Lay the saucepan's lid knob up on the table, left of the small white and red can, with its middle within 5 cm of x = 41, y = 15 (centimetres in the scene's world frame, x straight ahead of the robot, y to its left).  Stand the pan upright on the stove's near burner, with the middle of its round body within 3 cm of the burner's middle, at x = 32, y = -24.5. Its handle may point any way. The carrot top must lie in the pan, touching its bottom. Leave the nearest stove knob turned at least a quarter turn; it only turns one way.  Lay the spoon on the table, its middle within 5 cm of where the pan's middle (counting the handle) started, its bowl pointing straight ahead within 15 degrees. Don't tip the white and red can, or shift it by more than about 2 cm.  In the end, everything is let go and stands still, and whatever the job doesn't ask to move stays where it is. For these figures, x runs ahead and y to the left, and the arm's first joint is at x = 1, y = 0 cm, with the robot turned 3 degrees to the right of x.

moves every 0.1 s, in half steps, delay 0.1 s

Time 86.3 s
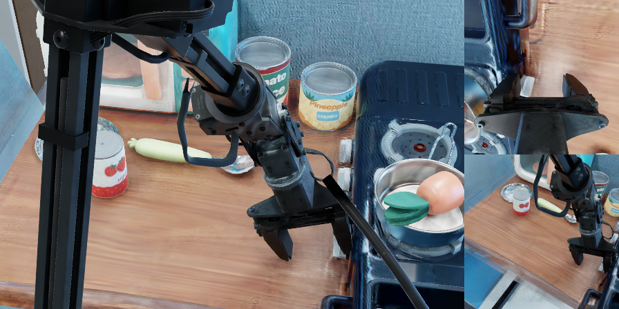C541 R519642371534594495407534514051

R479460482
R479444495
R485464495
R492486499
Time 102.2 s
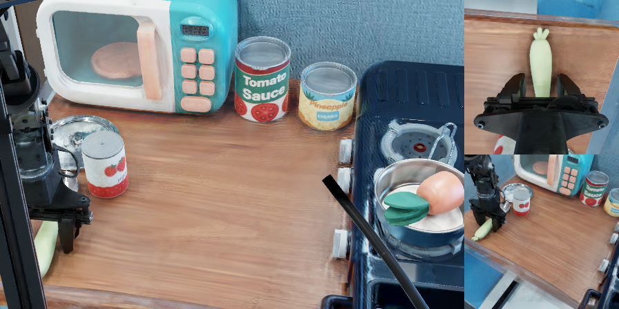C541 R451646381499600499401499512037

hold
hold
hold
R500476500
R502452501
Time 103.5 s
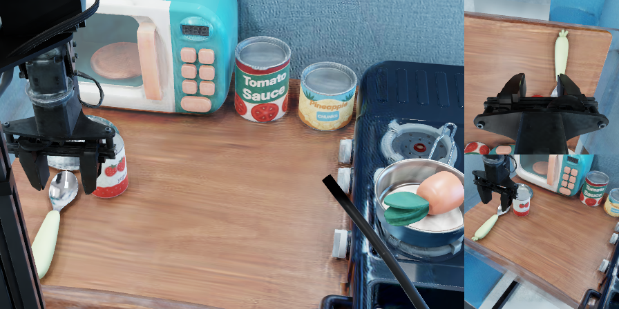C541 R461622378499600499401499510037

R502494501
R503496499
R503496499
R502494501
R502494501
R503496499
R501496498
R503496499
R503496499
R503496499
R502494501
R502494501
R501496498
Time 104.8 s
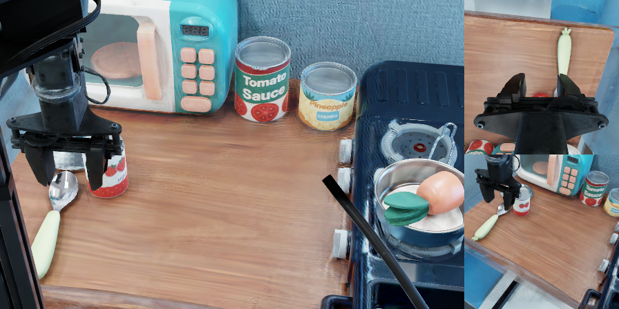C541 R462621378499600498400499510037

hold
R503496499
R503496499
R500496500
hold
R500496500
hold
R500496500
R502496501
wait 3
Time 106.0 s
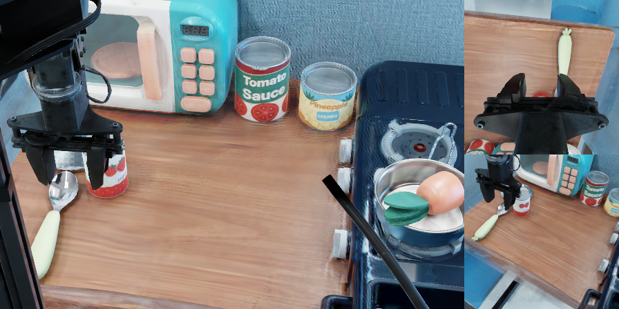C541 R462621378499600498400499510037

hold
hold
hold
hold
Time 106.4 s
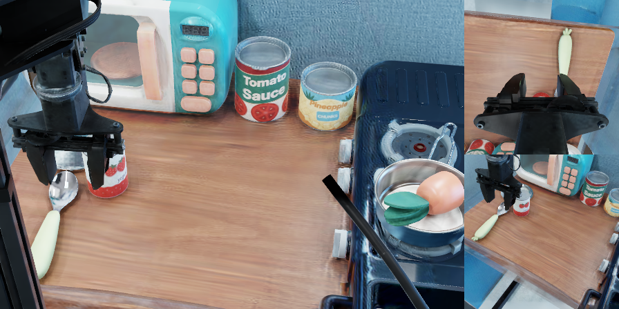C541 R462621378499600498400499510037

hold
hold
hold
hold
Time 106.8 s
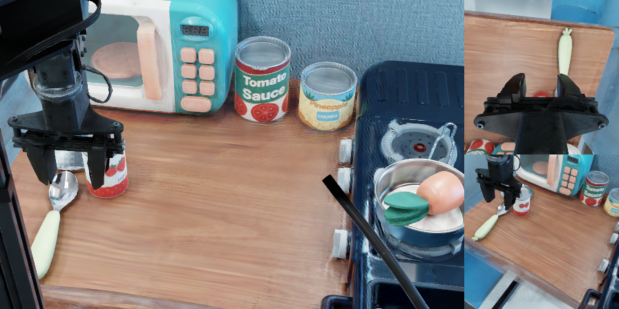C541 R462621378499600498400499510037

hold
hold
hold
hold
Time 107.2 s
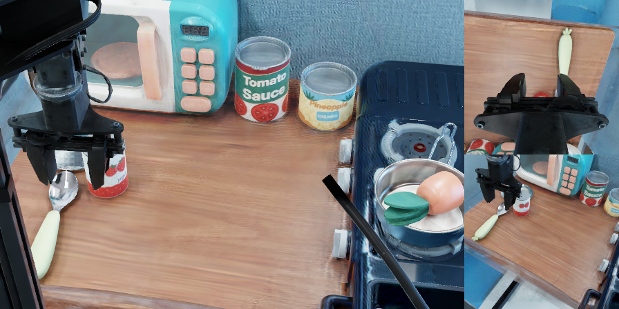C541 R462621378499600498400499510037

done
